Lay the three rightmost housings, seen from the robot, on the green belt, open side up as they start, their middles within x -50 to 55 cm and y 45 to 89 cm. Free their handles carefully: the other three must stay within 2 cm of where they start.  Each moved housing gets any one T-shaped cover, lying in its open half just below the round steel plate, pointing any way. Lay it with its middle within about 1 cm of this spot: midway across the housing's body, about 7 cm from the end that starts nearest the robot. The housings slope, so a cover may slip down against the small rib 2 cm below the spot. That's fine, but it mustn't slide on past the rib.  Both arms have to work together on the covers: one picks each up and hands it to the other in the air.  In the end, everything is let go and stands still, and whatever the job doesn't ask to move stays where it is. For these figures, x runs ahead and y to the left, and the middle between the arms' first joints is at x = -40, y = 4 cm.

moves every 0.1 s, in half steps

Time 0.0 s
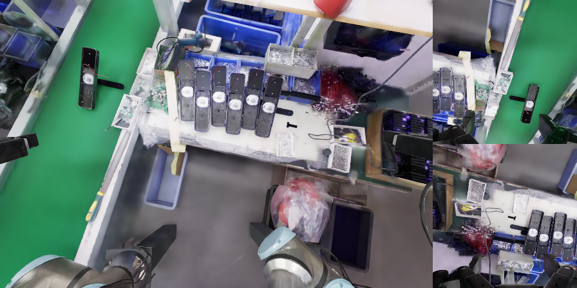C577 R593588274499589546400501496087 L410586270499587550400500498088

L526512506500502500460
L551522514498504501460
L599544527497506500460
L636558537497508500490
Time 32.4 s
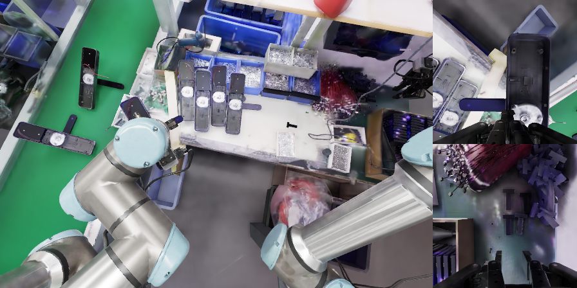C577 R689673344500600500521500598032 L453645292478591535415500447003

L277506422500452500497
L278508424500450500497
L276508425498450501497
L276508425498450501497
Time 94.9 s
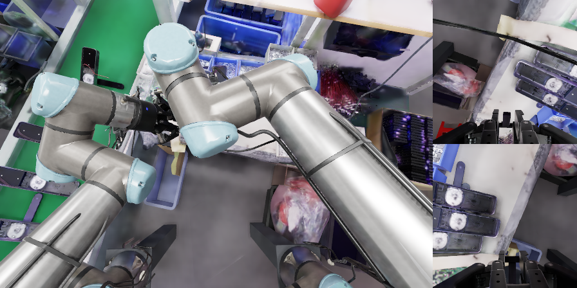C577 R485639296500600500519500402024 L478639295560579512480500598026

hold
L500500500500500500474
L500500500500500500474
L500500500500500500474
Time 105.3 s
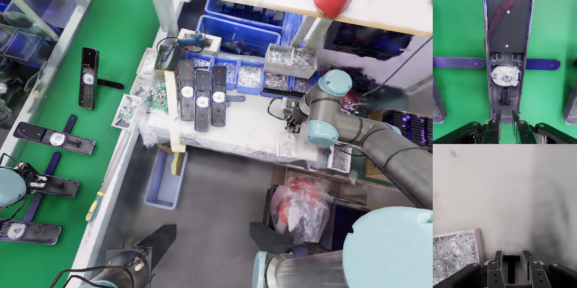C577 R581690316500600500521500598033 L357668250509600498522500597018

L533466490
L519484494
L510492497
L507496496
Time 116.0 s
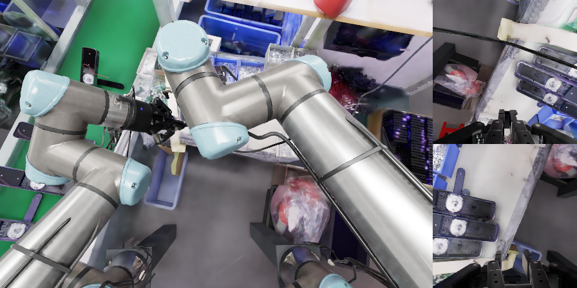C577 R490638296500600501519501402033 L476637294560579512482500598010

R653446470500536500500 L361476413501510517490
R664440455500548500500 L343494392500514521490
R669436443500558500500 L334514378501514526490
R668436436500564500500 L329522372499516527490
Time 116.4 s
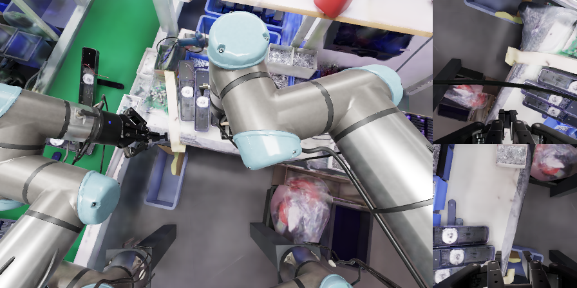C577 R511630292500600501500501400033 L457634282554584509487498599010

R670434432498566501500 L328528368499516527490
R669434430498568501500 L327530367499516527490
R653440436498562501500 L327532367499518527490
R637446442500556500500 L327532367500518528490
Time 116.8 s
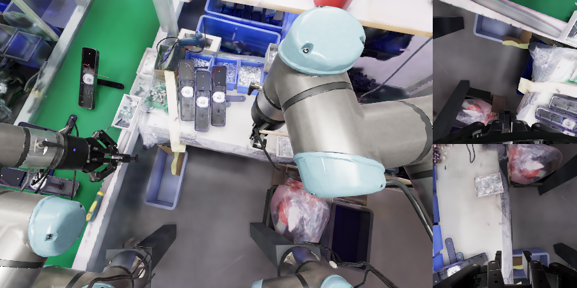C577 R529623285500600500476500403033 L438637269545589506493497600010

R597462457500540500500 L327532367500518528490
R563476473500526500500 L327532367500518528490
R535488483500514500500 L328532365499516527490
R516496491500506500500 L328532365499516527490
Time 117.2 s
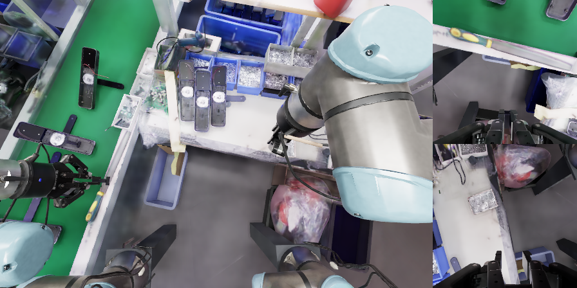C577 R540619280500600501461501408033 L417641253535594504501496600010

R509498495 L328532365498516528490
R503500497 L328532365498516528490
L328532365498518528490
L328532365499518527490
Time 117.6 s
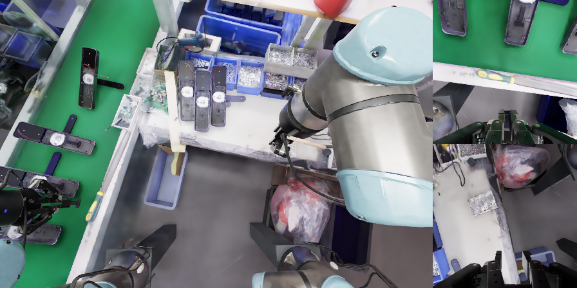C577 R541618280500600501460501408033 L394645235522597501509497600010

L328532365499518527490
L328532365499518527490
L329546372499516527490
L330558380501514526490
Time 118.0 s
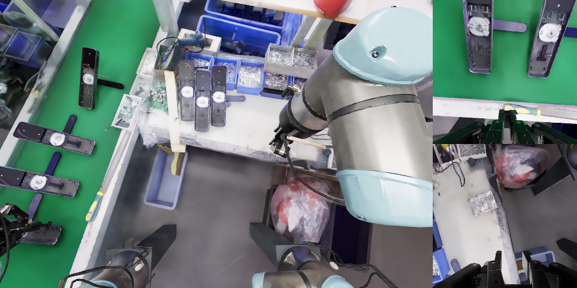C577 R541618280500600501460501408033 L375649222512599500516498599010

L340588405500512521490
L349614427499510517490
L376620453499506511490
L401618473498504507490
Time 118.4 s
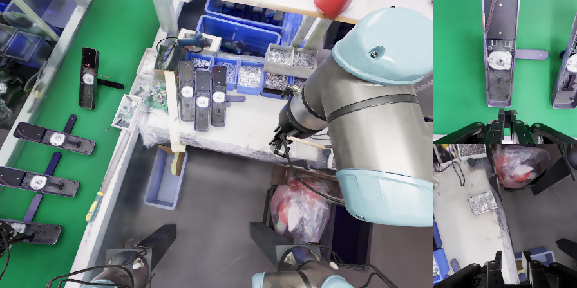C577 R541619280500600500460500408033 L354661211503600500521500598010

L435588485
L461558491
L479532494
L490516495
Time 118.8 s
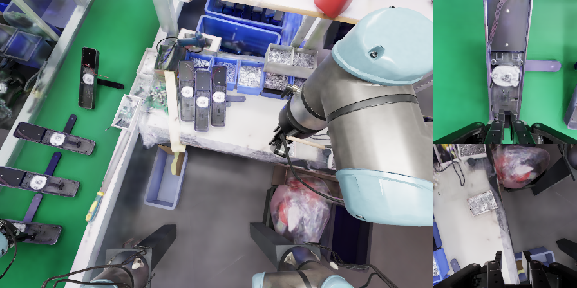C577 R541619280500600500460500408033 L348669210502600499522500598010

L496508498
L499504498
hold
hold
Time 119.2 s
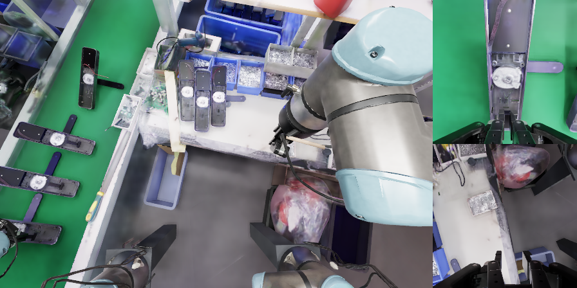C577 R541619280500600501460500408033 L348671210502600499522501598010

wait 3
L491516502
L481534506502498499490
L475548508
L472556508
L478544505
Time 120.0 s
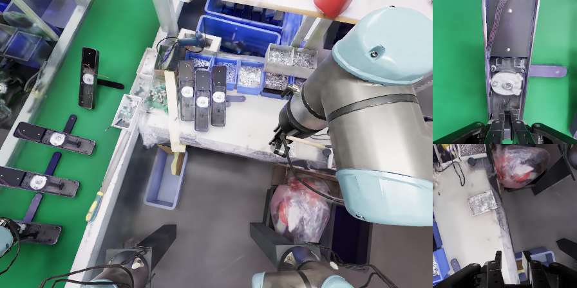C577 R541618280500600501460501408033 L345675210502600499521500598010

L485532504
L491518502
L496510501
L497506500
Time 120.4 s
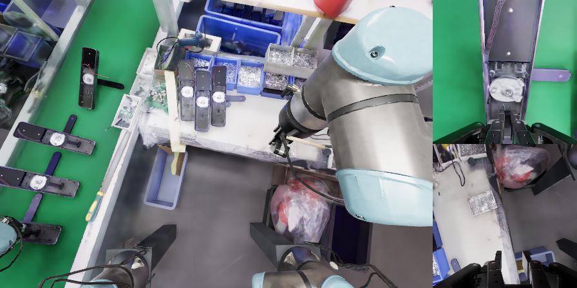C577 R541618280500600501460501408033 L344678211503600499521500598010

L497504500
L497504500
L497506500
L497506500
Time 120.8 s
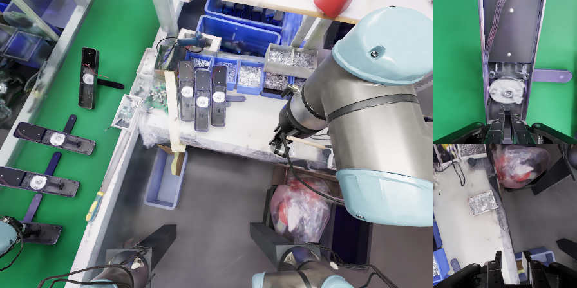C577 R541618280500600501460501408033 L344679211503600500521500598010

L498506501
L498506501
L498506501
L497506500
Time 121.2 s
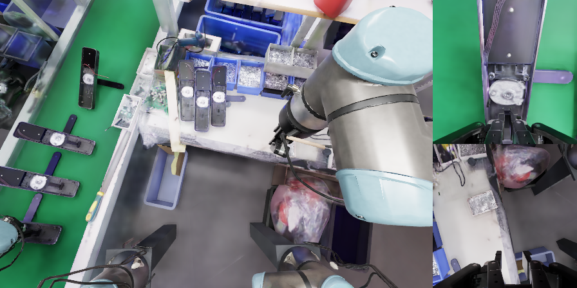C577 R541618280500600501460501408033 L343680211503600500521500598010

L497504500
hold
hold
hold
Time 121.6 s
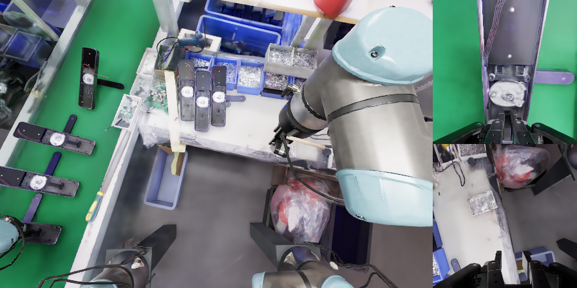C577 R541618280500600501460501408033 L343680211503600500521500598010

hold
hold
L500500500500500503514
L500500500500500503508
L500500500501500502508
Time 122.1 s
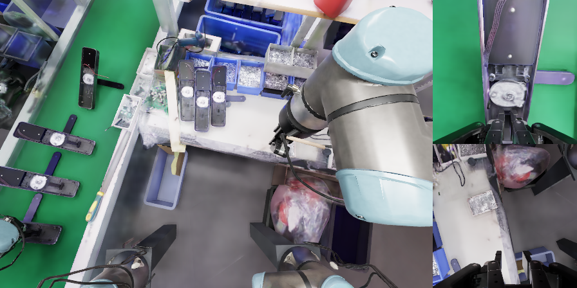C577 R541618280500600501460501408033 L343680211502600499521500598011

L501500502500500500508
L501500502500500500507
hold
L500492500
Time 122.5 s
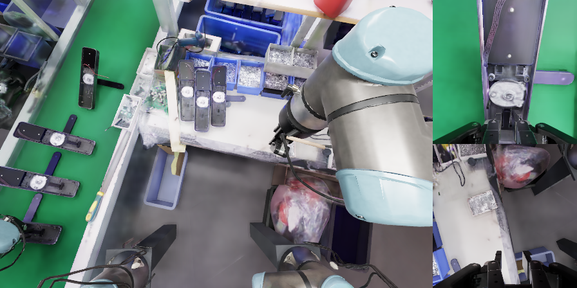C577 R541618280500600501460501408033 L343680211502600500521500598018

L500484500
L506458498
L509434498
L543412492
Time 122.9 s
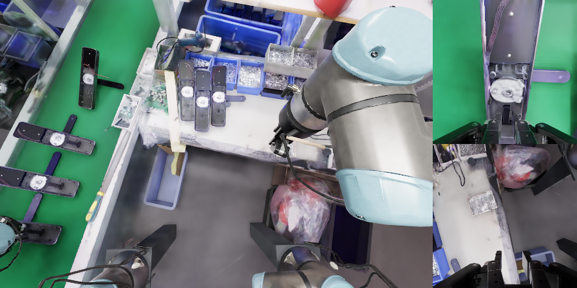C577 R541618280500600501460501408033 L343677211502600499521500598018

L576396485
L583372487
L580352492
L557356496
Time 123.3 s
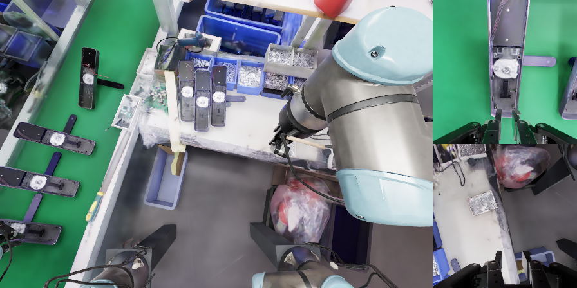C577 R541618280500600501460501408033 L353662209502600499521500598018

L537364497
L520400499
L510434497
L504462499
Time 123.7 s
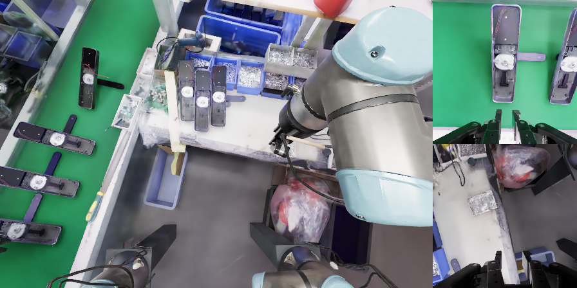C577 R541618280500600501460501408033 L356649209502600499521500598018

L502482499
L500490500
L500496500
hold
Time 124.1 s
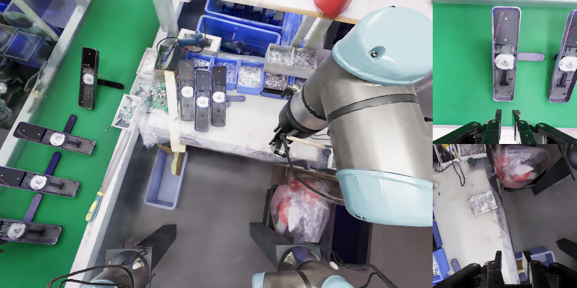C577 R541618280500600501460501408033 L356647209502600499521500598018

hold
hold
hold
hold
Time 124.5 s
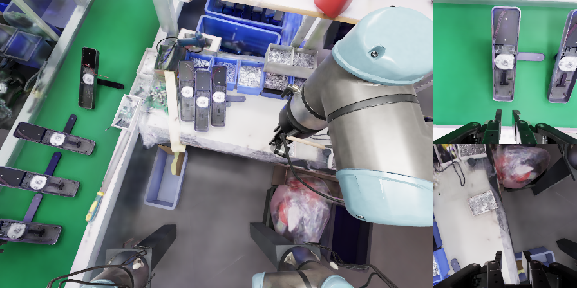C577 R541618280500600501460501408033 L356647209502600499521500598018

hold
hold
hold
hold
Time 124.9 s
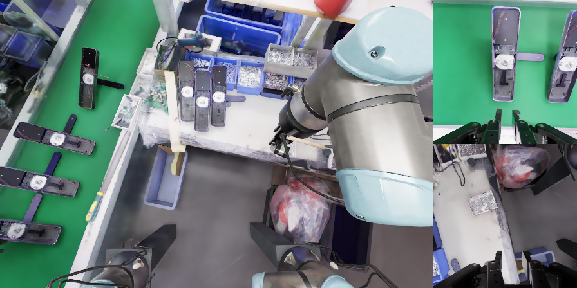C577 R541618280500600501460501408033 L356647209502600500521500598018

hold
hold
hold
hold
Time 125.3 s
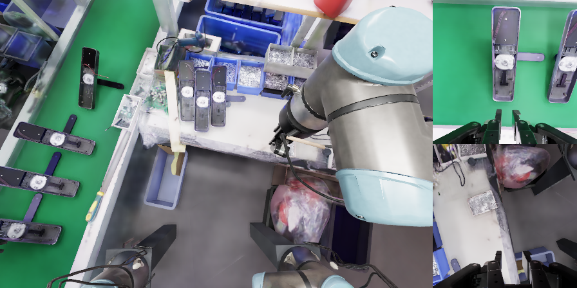C577 R541618280500600501460501408033 L356647209502600500521500598018

done
